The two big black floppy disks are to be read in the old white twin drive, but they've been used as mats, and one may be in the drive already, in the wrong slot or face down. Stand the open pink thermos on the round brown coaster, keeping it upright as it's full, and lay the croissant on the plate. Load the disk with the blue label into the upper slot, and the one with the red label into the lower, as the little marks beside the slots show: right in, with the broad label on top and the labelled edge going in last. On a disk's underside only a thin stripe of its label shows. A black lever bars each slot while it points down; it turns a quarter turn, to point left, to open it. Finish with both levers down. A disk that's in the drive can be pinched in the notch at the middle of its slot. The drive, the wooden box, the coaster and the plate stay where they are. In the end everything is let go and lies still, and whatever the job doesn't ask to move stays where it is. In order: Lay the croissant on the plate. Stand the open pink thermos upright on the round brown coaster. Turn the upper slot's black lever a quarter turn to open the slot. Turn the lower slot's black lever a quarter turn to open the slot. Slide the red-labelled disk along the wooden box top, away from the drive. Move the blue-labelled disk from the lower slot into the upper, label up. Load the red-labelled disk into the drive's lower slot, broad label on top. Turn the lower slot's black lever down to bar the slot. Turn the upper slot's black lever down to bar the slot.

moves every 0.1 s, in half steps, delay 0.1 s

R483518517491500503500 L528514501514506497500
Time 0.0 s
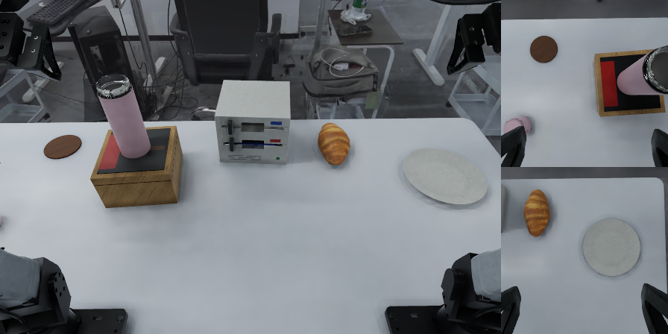C546 R589565364498588548600500503098 L414564362500587549600501499098

R468536533484502504500 L558528500528512498500
R447566560477504505500 L595540492544518494500
R436582575476508507500 L615542484555520491500
R431598581476512504500 L594538482545514490500
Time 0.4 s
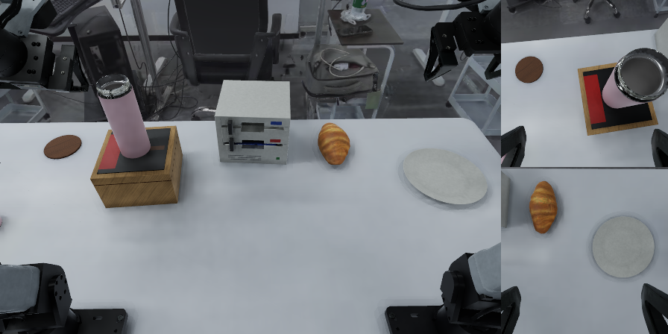C546 R581574372494592538600504506098 L429571364509573568599501485098

R431608578476514501500 L564536483530506491500
R429612574479514498500 L526522495514496495500
R431614569480514497500 L506510497506492497500
R432616568483512494500 L496496501504492499500
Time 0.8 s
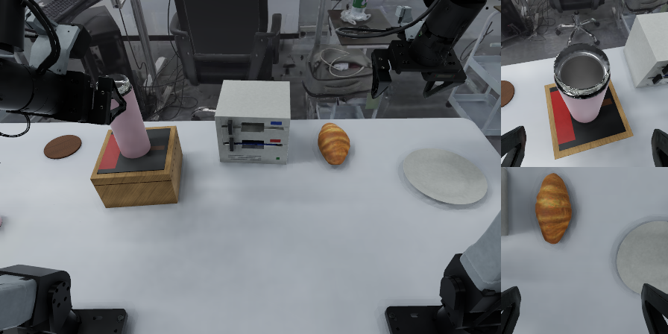C546 R568593386495597525600505504098 L437577362515565575598500481098

R432618568486512494500 L496492501506494497500
R439608564487510493500 L496492501504496499500
R445596561490510493500 L499492501506496500500
R456564559497510494500 L497494500
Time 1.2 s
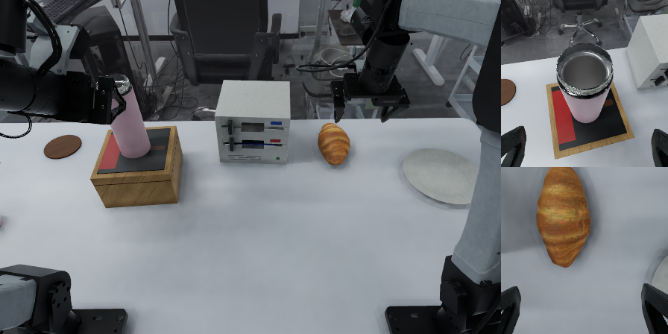C546 R557615394499599513600501501098 L437576362514564576598500482098

R465538553503508497500
R478510538507506499500
R487494529510504499500
R491486522510504499500
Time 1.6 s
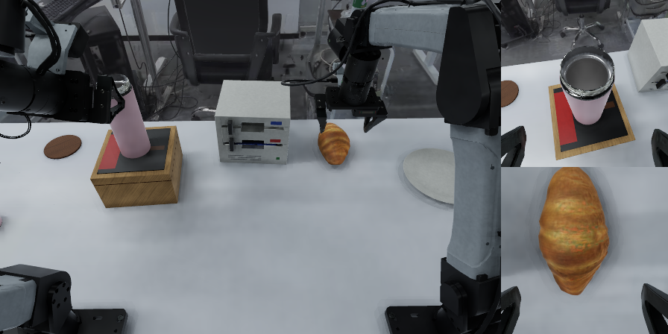C546 R554622398500599511600500499098 L437576362513563577599500483098

R493486521508502500500
R493486521507502499500
R491486520507502499500
R496492513
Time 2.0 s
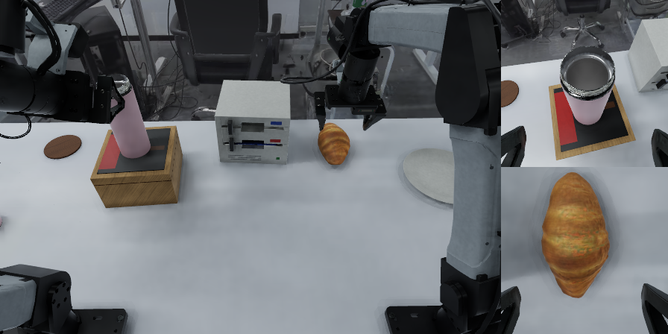C546 R553620400500599514600500498098 L437576362513563577599500483098

R499500504
hold
hold
hold
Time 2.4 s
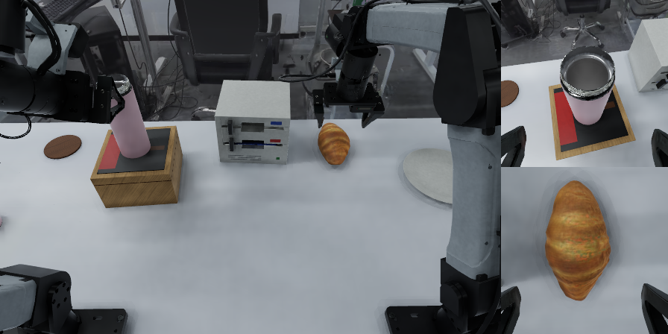C546 R553621401501599514600499497098 L437576362513563577599500483098

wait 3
R496526507500504500500 L502520526
R490550515500508500500 L505540551
R491580514497510500500 L507562568
R497596506494508500500 L511580575492500500500
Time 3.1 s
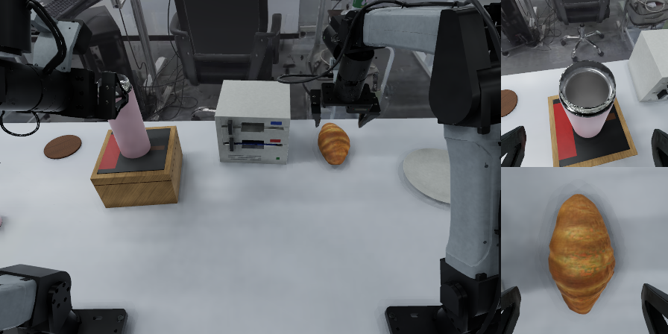C546 R551625406500598518600501495098 L438578369513559580599500483098

R504592493493504498500 L509572564492500500500
R509580486492502497500 L505560551492500500500
R509552483492502497500 L504532530
R510530482492502497500 L498520513
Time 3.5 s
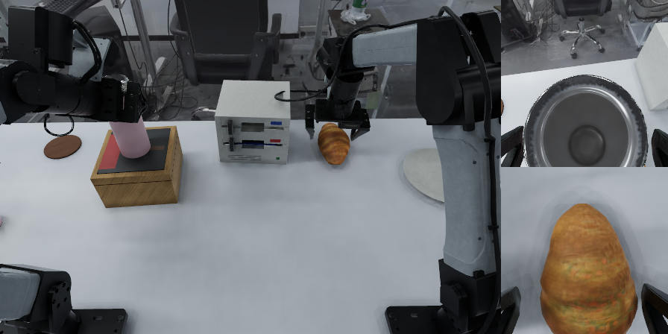C546 R551636407501598518600501493098 L440588379513562578599500483098

R509520483493502498500 L497510503
R509516483493500498500 L497506503
R509518483493500498500 L497506503
R509518483493500498500 L497506503
R507516485494500497500 L497506503
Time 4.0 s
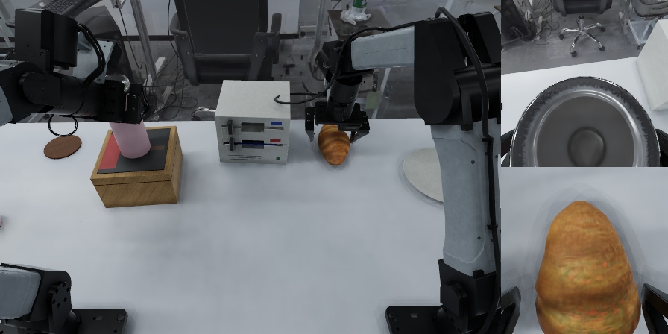C546 R551638406501599516600500493098 L440589379513562577599500484098

R506510489 L500504503
R504504496
hold
hold
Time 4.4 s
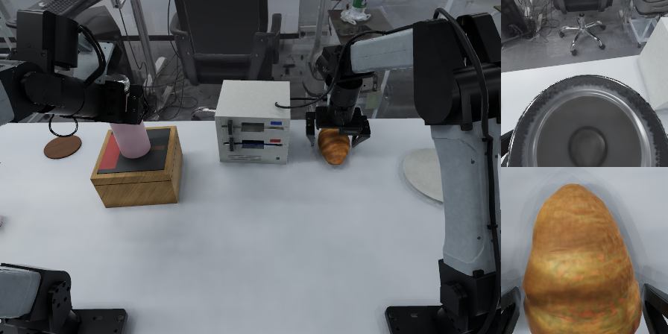C546 R551639405502599515600499493098 L439590380513563576599500484098

hold
R500500500500500500495 L500498500500500500495
R500500500500500500495 L500498500500500500495
R500500500500500500492 L500498500500500500492
R500500500500500500492 L500498500500500500492
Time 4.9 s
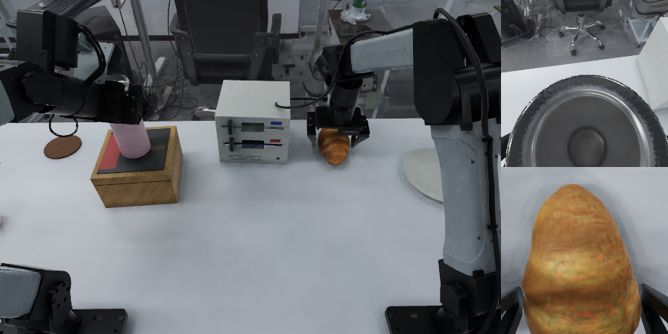C546 R551639405502599515600499493091 L440590380513563576599500483091

R500500500500500500492 L500498500500500500492
R500500500500500500492 L500498500501500501492
R500500500500500500492 L499498501501500501492
R500500500501500501492 L500498500500500500492
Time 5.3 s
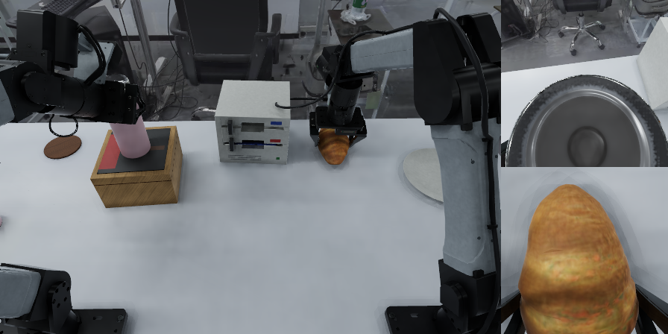C546 R552639405502599515600499493078 L440590380513563576599500483078

R500500500501500501492 L500498500500500500492
R500500500500500500492 L500498500500500500492
R497496500499500501492 L499498501500500500492
R499496501500500500492 L500498500500500500492
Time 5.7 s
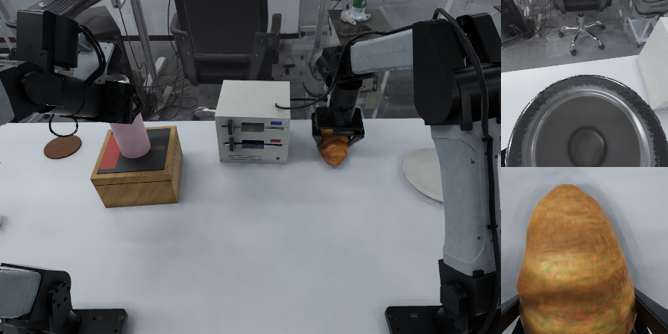C546 R552639405502599515600499493070 L440590380513563576599500484066

R499496501501500501492 L500498500500500500492
R499496501501500501495 L500498500501500501492
R499496501501500501506 L499498501501500501492
R499496501 L499498501501500501495
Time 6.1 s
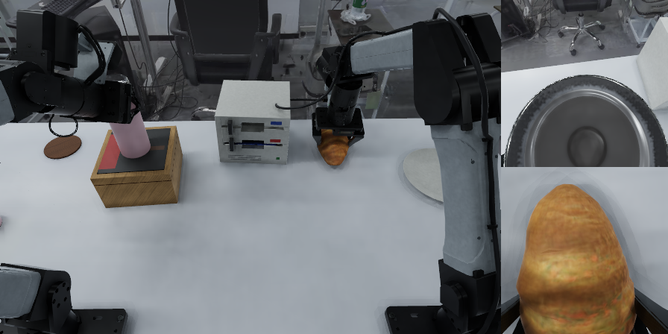C546 R552639405502599514600499493070 L440590380513563576599500483062

R499496501 L500498500501500501495
R500468500 L496470501501498501506
R504440499 L494440503
R537424487 L459428523503490500500
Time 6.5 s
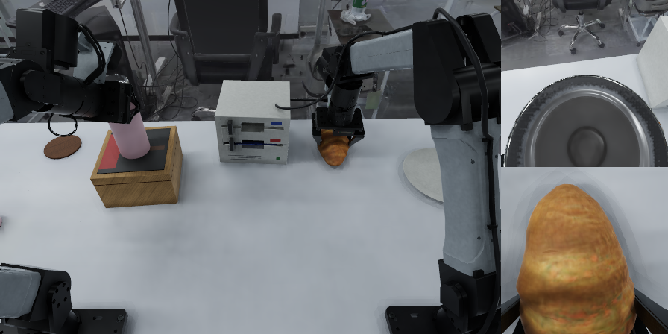C546 R552639403503599511600498493070 L439589378513566574599500483062

R567412483510500504500 L423424547510480499500
R604424469511500503500 L393458559508474500500
R624448453508498503500 L386492557506474500500
R626474443506496503500 L387514559504474499500
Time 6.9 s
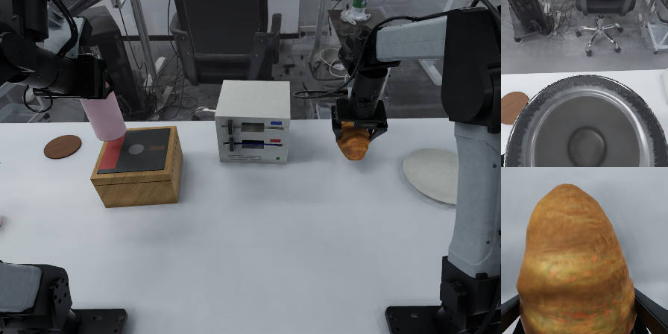C546 R567630397504599513599498489070 L422584387499565576600500501062

R623482440503492503500 L387516561506476500500
R621480442504490504500 L388516563507476502500
R620476446507490504500 L388518563508476500500
R617478446508488503500 L390524562508476500500
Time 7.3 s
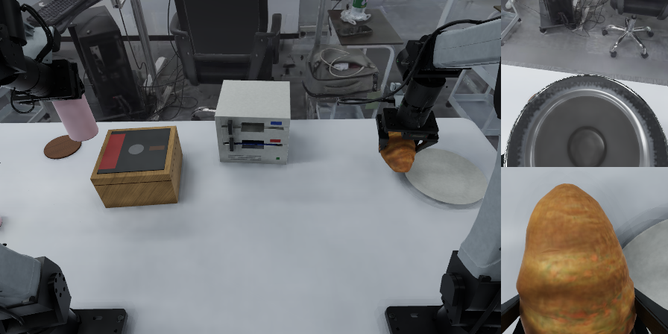C546 R590630386503599511599499487070 L401592397486566574598500518062

R616482447507488502500 L389528560507474502500
R588506459507486502500 L393536559507474502500
R564528472507486502500 L396540556507474502500
R526540484506486503500 L419546542507478502500
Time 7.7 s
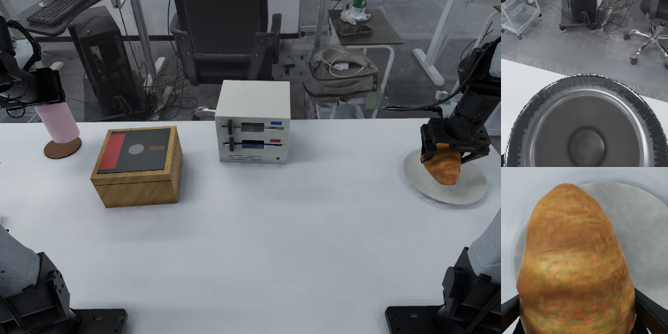C546 R608632379503599513599499488070 L384603406477565572595500530062

R506540492504490504500 L443550530507482502500
R496528496501492504500 L470542518506488500500
R496516496500496506500 L486544505504492499500
R496510496 L493536496500494497500
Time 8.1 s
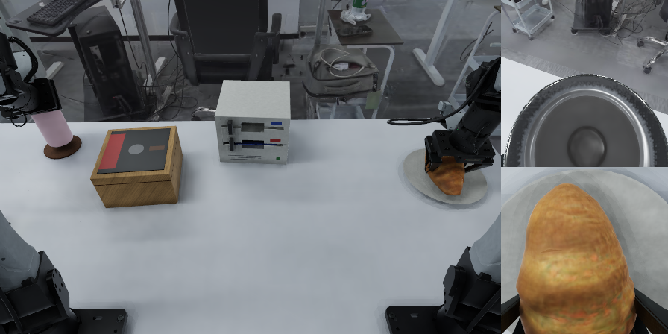C546 R609636378503599515600499492070 L377610411472562573593501536062

R497508497 L496524493
R497508497 L496510493
R499508499 L496504493
R499506499 L494504494
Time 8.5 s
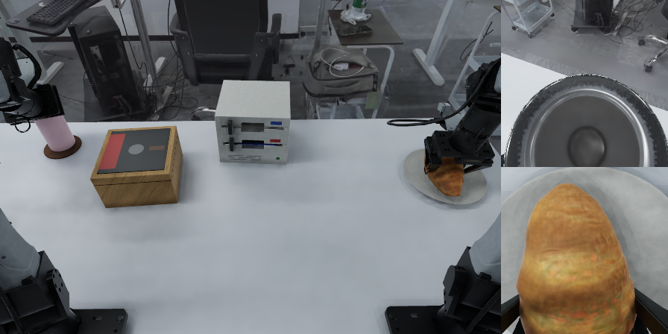C546 R609636378502599515600500492070 L377613411472563572593500536062

R499504499 L494504494
L496502496
L499502496
L499502496
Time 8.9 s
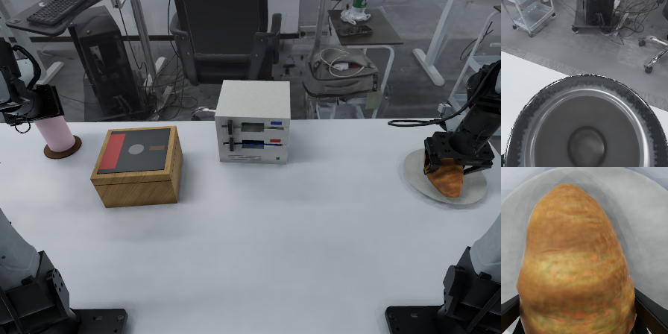C546 R608637378500599515600501492070 L376613410471563572593499537062

L499502496
L499502496
L499502496
L500502497
hold
L500502497
L500502497
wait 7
R500500500500500500529 L500502497500500500537
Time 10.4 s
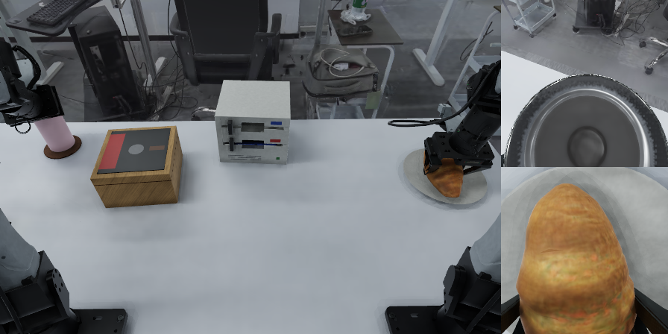C546 R608637378500599515600501492070 L376613410471563572593499538062

R500500500500500500529 L500502497500500500537
R500500500500500500514 L501494504501502501518
L503488509
L504486510
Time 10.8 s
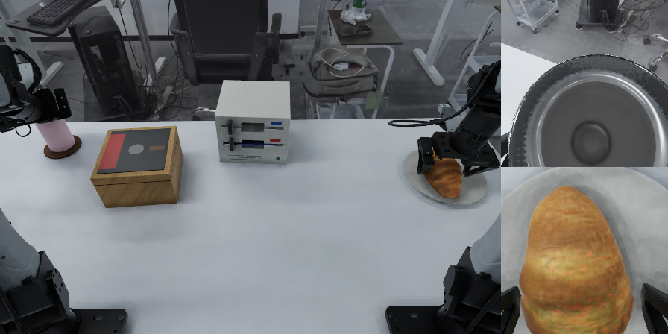C546 R608637378500599515600501492098 L376615409470564570592501539098

L504488510
R500468494 L513466485
R499438490 L523446461
R492388491506498497500 L537420426
R489338508519498493500 L544410408
R440346524537498489491 L538430422
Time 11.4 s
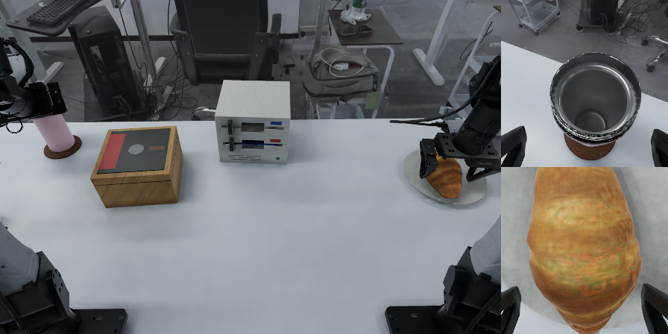C546 R606628371497600507600503492098 L380603398469563571592501539098

R389382532545500490491 L529452441
R343428521545500492484 L519490468
R333458505541506497488 L512514483494502497500
R339472500544512497482 L507520493494502497500
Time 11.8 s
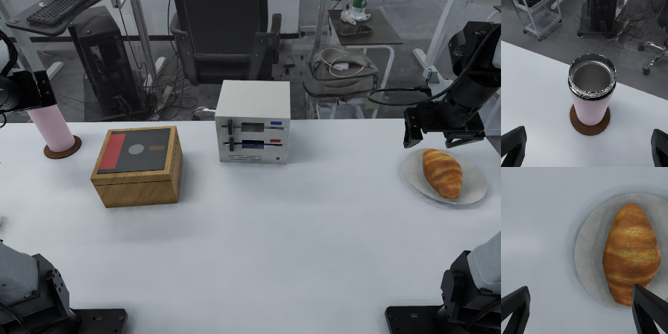C546 R583614377500594533600500501078 L383594392468561573592501539098

R344474500548518498487 L507520493494502497500
R349476498552520497483 L507520493494502497500
R356478500555522497488 L506520494494502497500
R361480500558524497489 L506514497
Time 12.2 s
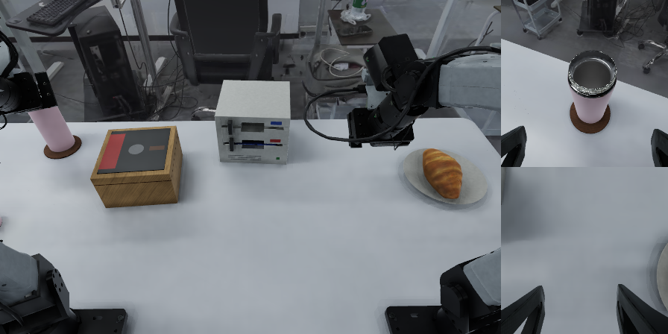C546 R551613378498582557600499505054 L383596391469562572592501539098

R368480505561526497494 L504508499
R371492505564526494495 L504508501
R373496506568524493500 L504506501
R377496505572524491500 L503504500
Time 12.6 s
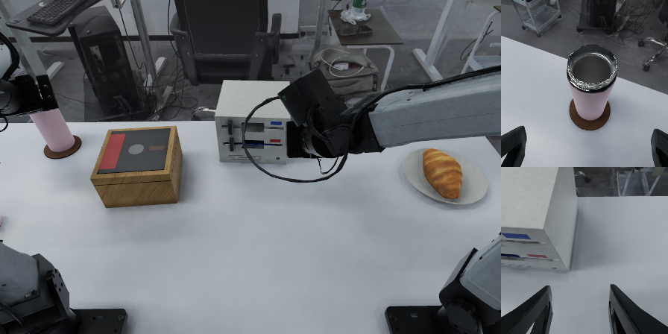C546 R521612379497558582600501503046 L384596391469562572592500539098

R378492503574524490500
R384486503572522489500
R385476505571520487500
R415478501557518481500
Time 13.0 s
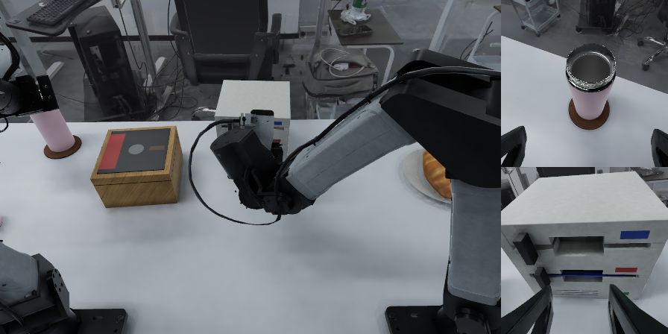C546 R496614381498519598600509501046 L384596391470563572592500539098

R439492495539518471500
R470494492520516469500
R486490491508512473500
R493484493502508484500
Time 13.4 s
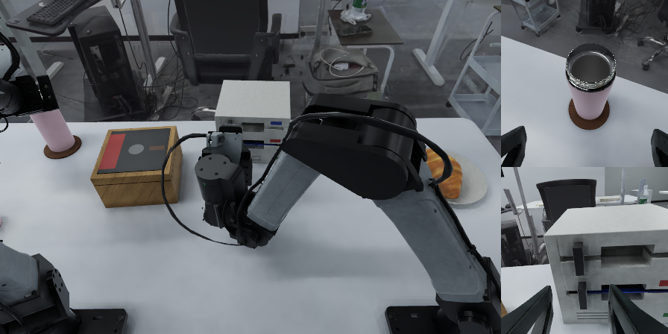C546 R490615382504502600600499496046 L384596391470563572592500539098

R490480493501506496500
R487480493
R487482493
R490486493
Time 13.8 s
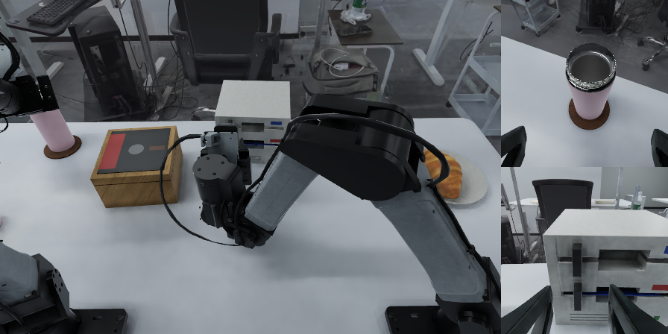C546 R489614381506502600600496494046 L384596391470563572592500539098

R494492494
R499494499
R499494499
R499494499
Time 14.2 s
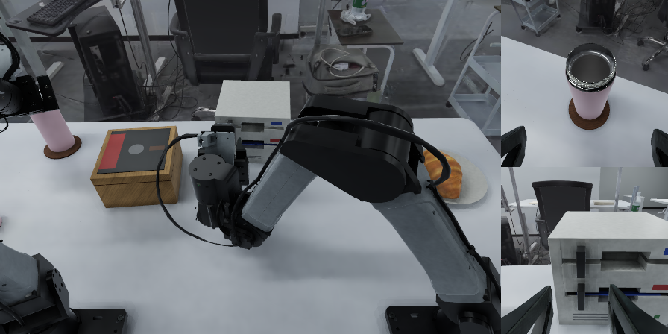C546 R489613381507502600600496493046 L384596391470563572592500539098

R497494500
R497494500
R499494501
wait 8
R498490516501500504500
R498484532501500510500
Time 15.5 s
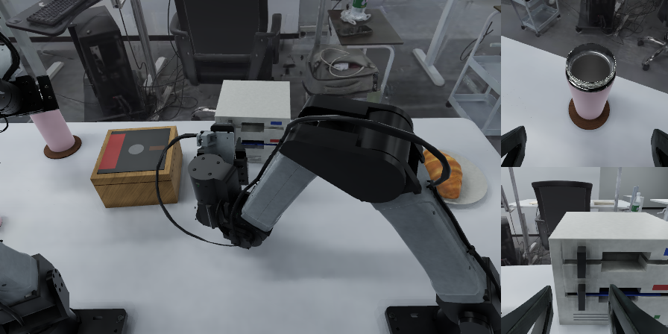C546 R488613381507502600600496493046 L384596391470563572592500539098

R499486542501500510500
R505492548503500509500
R508498548
R503506544
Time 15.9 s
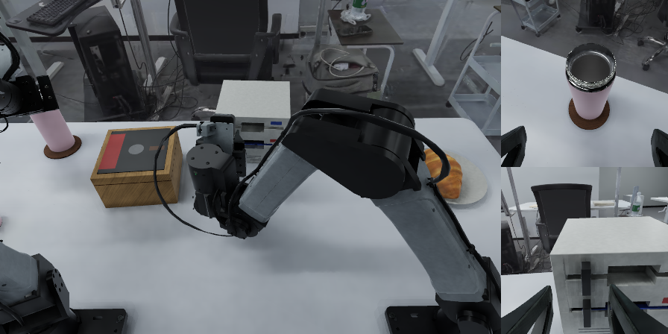C546 R488610386508501600600500492046 L384596391470563572592500539098

R501512530
R500520520
R501524513
R503524511
